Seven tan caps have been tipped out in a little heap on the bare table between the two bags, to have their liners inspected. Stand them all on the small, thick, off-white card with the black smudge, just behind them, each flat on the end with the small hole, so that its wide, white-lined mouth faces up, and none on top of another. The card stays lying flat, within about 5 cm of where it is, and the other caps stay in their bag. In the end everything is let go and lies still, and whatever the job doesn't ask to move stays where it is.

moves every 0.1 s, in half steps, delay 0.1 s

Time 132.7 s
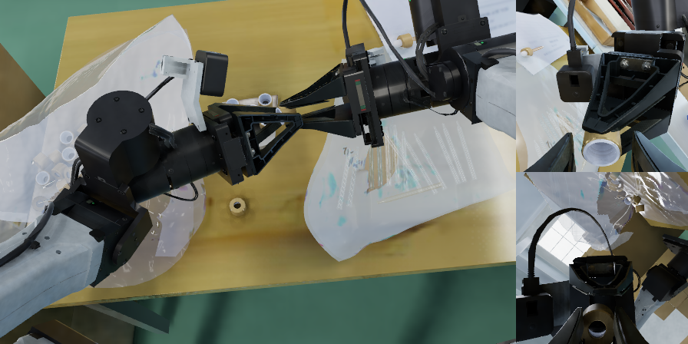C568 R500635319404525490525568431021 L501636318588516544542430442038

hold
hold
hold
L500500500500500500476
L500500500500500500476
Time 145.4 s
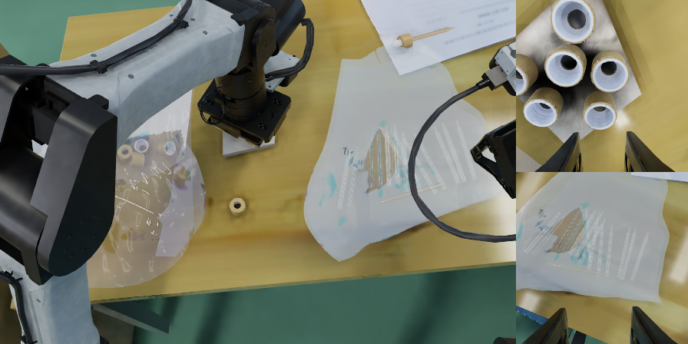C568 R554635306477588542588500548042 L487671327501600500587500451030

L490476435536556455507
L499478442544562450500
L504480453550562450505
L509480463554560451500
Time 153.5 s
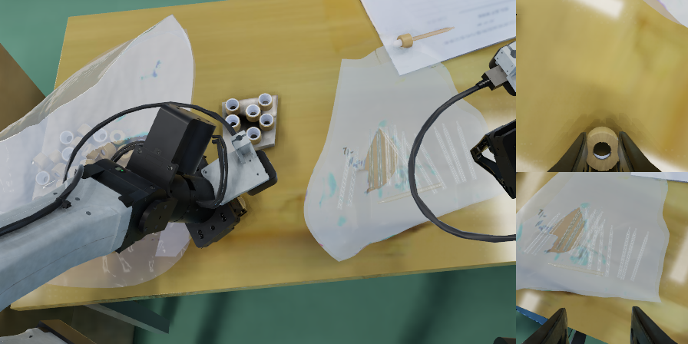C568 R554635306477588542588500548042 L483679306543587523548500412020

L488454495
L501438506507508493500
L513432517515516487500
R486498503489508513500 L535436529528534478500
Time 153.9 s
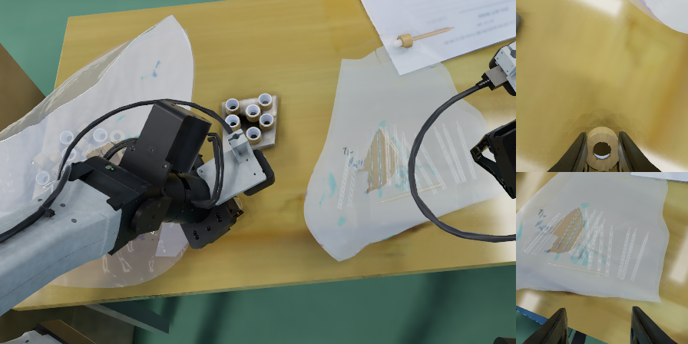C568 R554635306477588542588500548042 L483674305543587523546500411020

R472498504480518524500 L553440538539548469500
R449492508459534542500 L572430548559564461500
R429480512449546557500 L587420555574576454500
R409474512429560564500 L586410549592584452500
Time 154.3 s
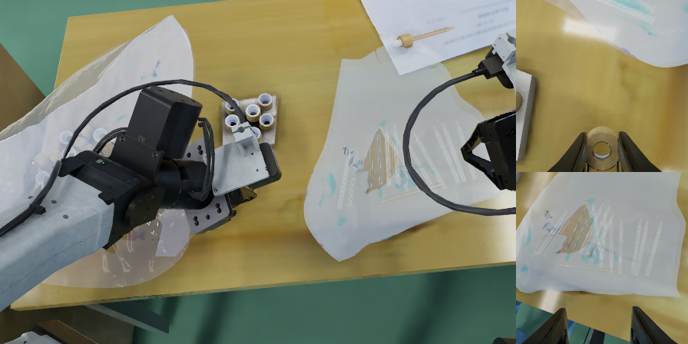C568 R552637307474590535591510541042 L488669308556579525531508405020

R396476507412572570500 L582402541606590451500
R386476500393582565500 L568394524620592452500
R383474496381590560500 L559386513630590451500
R385472494372590549500 L544386494637586454500
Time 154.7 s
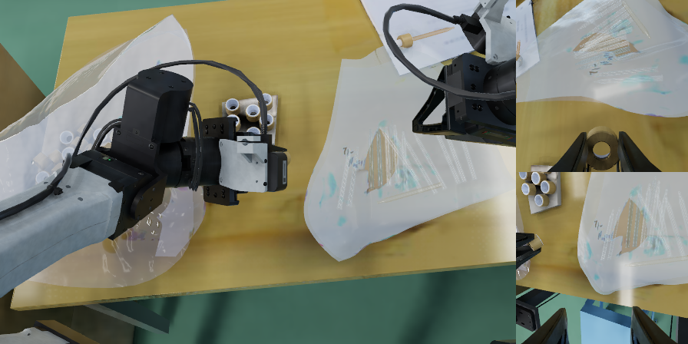C568 R537635313453588508588548494042 L500659316583549525496550413020

R389470493367590539500 L532390479639582456500
R397474491372580527500 L515402469633572461500
R405478488377572518500 L505416459627564463500
R420480483401556510500 L496434458608552471500
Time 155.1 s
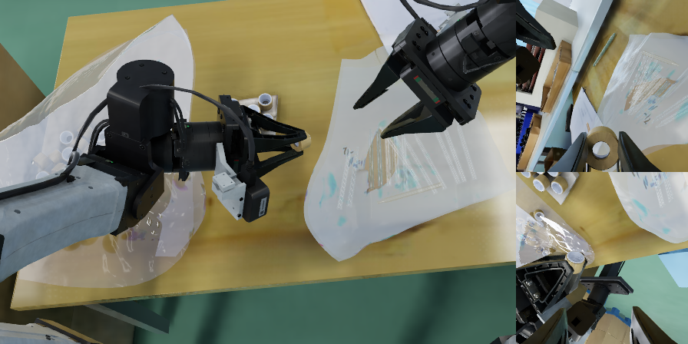C568 R521634316437575482565539435042 L504648315597520511486591460020

R434484483420544507500 L493448460590542476500
R454484484446530505500 L492462473563528483500
R471486486466518503500 L493480483537516489500
R483488489480510504500 L493492491520508494500
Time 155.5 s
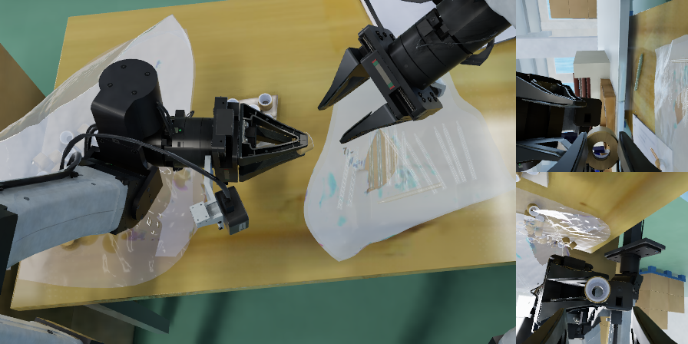C568 R512634315430566471549514414042 L505641311600506498494600501020

R487490493486506503500 L494496495510504497500
R489490493490504503500 L494496499506504498500
R491492493490502503500 L494498499
R491492493492500505500 L494500501
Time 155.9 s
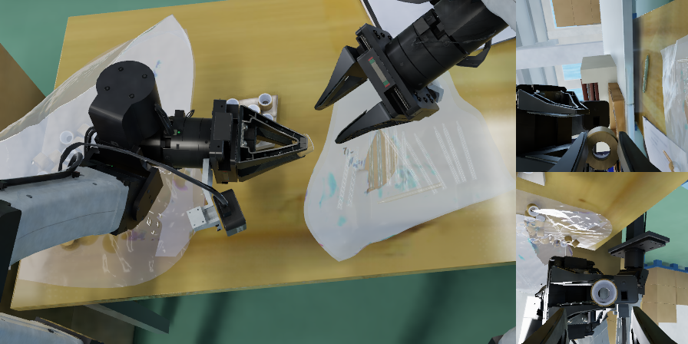C568 R512634315430565471546510412042 L505640310600505495496600507020

R491492493492500505500 L494500501
R491492493492500505500 L492500503
R491492493492500505500 L492500503
R493492493492500503500 L492500503
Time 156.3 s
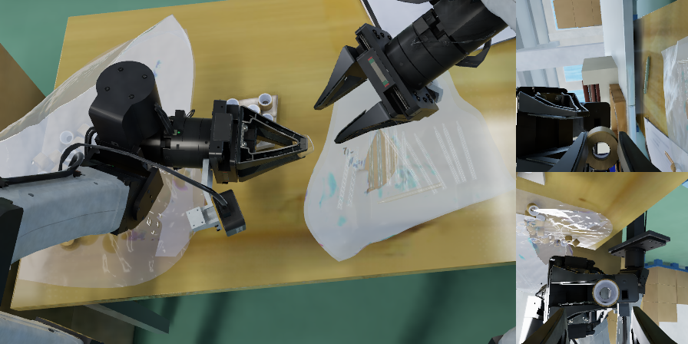C568 R511634315429564471546510412042 L505640310600504495496600508020

R493492493492500503500 L494500502
R493492493492500503500 L494500502
R493492493492500503500 L494500501
R493492493492500503500 L496500500
R493494493494500502500 L496500502
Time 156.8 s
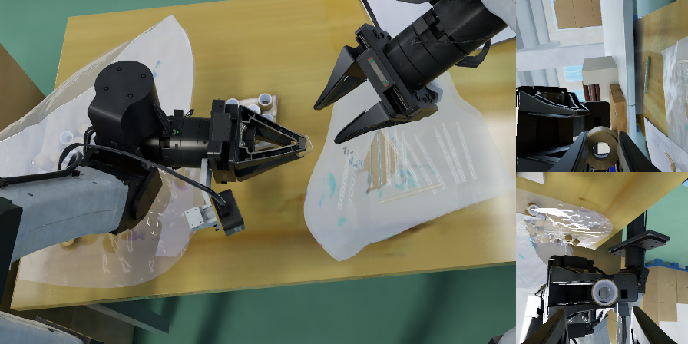C568 R511634315429564470546510412042 L504640310600504495496600508020

R496494494 L496500500
R498496496 L496500500
R498496498 L496500502
R500496498 L496500500
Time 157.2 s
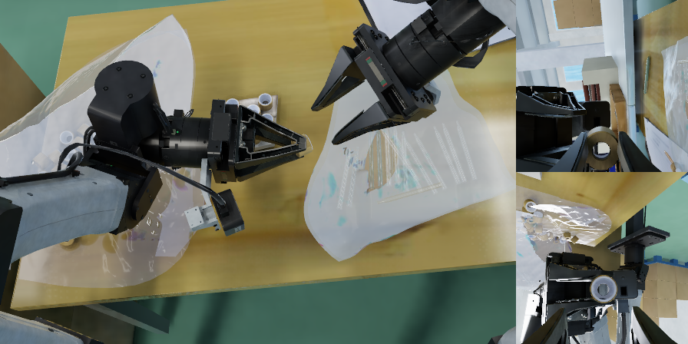C568 R511633314429563469546509412042 L504640310600504495496600508020

L496500502
L496500502
L496500500
L496500500
L496500502
L496500502
L496500502
L496500502
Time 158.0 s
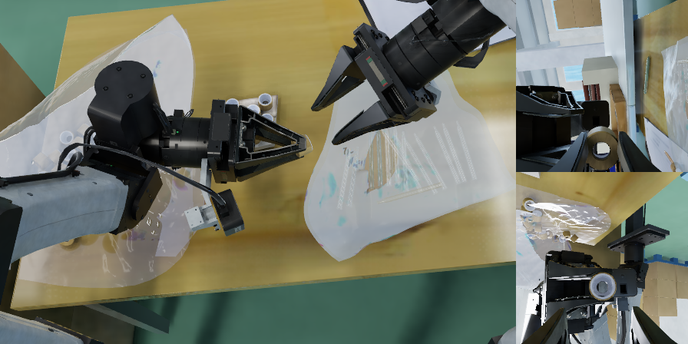C568 R511633314429563469546508412042 L504640310600504495496600508020

L496500500
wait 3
R491506493
R483510483500498502500
R476516482
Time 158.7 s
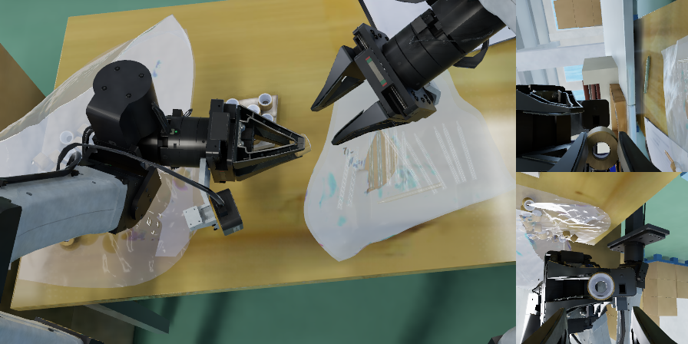C568 R510633314429563469546508412042 L504640310600504495496600508020

R479520484
R481514492
R486510495506504501500
R488504495506504501500
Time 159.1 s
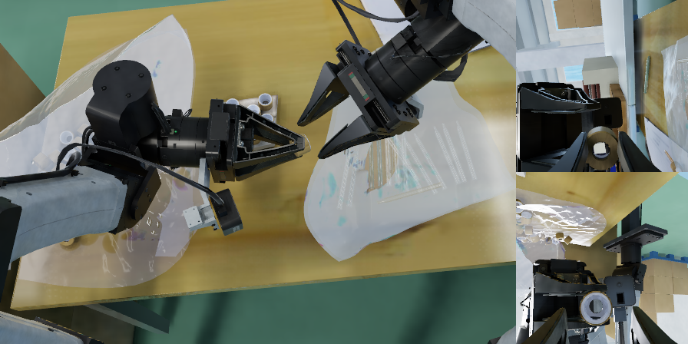C568 R507637312429562466547505412042 L504640310600504495496600508020

R490502497506504501500
R490502497508502501500
R494500497506502501500
R494500495506502501500
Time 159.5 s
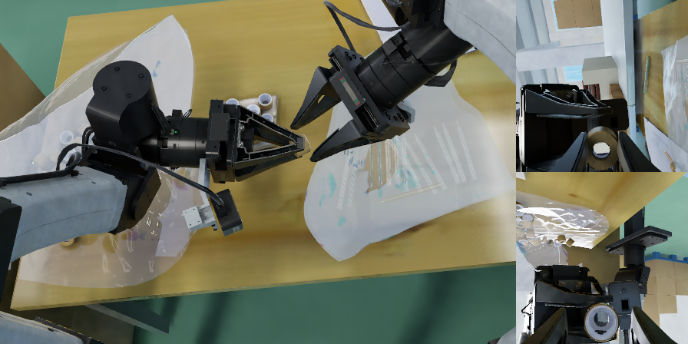C568 R505639312429562467546505412042 L504640310600504495496600508020

R494498495506502501500
R495498492506500501500
R498494494506500501500
R499492494506500501500
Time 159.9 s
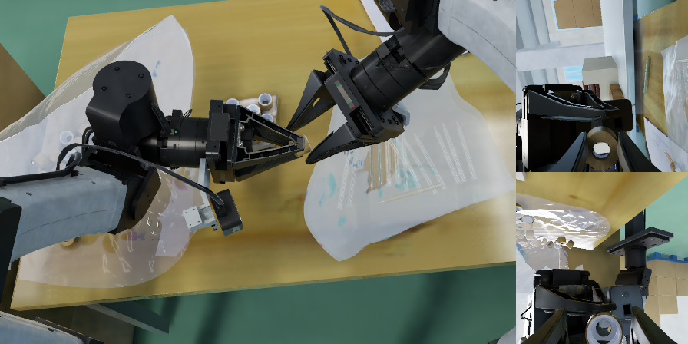C568 R504640312429562467546505411042 L504640310600504495496600508020

R501492494506500501500
R501492494506500501500
R501492494506500501500
R501492494506500501500
R501492494506500501500
R502492496506500501500
R500496498
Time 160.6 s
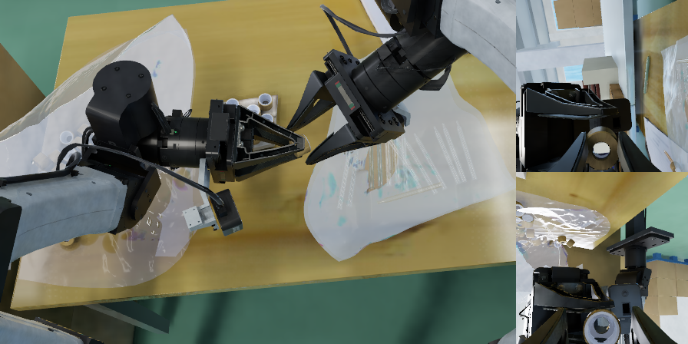C568 R504639311429562468546507411042 L504640310600504495496600508020

hold
R500504500
R500504500
hold
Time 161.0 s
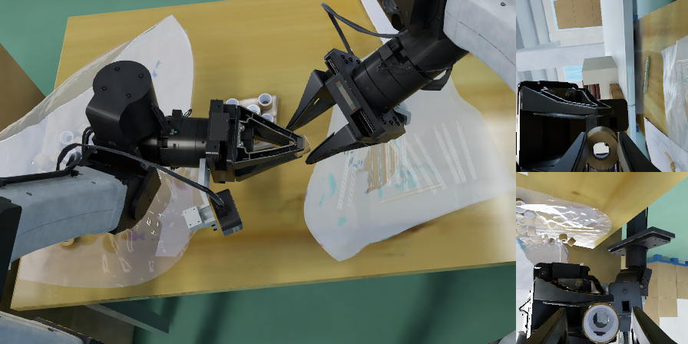C568 R504639311428562469546508412042 L504640310600504495496600508020

hold
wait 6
R502500500500500500472
R502502500500500500472
R502502500500500500484
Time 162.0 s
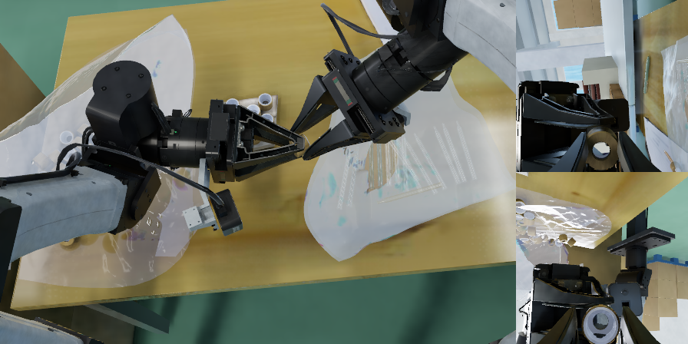C568 R504639311429562468546508412025 L504640310600504495496600508020

R500500500500500500493
R500500500500500500493
R500500500502500500493
hold
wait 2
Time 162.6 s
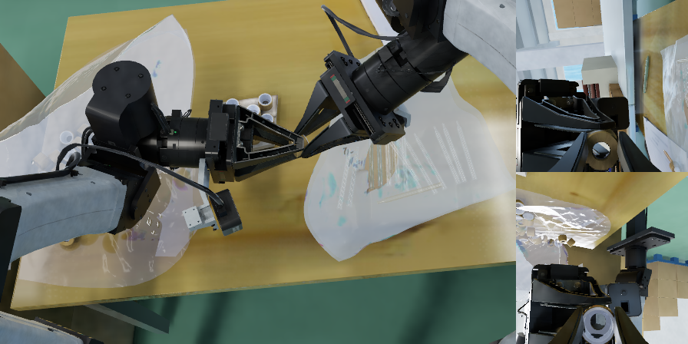C568 R504639311428562468546508411020 L504640310600504495496600508020

hold
L500498500500500500523
L500500500500500500523
L500498500500500500515
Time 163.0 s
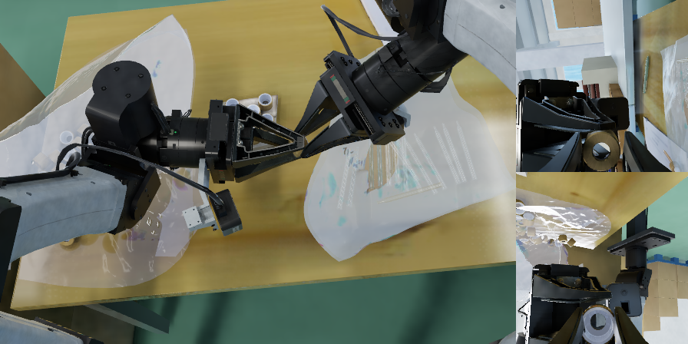C568 R503639311428562469546508411020 L504640310600504495496600508035

L500498500
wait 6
R512496505
R521492508
R529490516504496498490 L496498520490490503500
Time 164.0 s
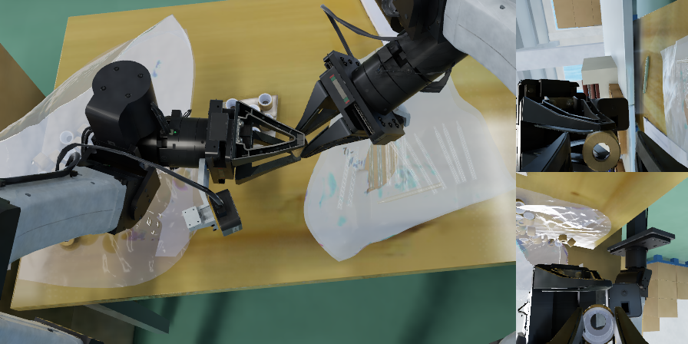C568 R504639311429562468546508412020 L504640310600504495496600507042

R534490525510492495490 L489496539478482506500
R516506529529476488504 L474494568461466509500
R498530526544460478500 L464490593447454511500
R476556528566440468500 L445492607429442512500
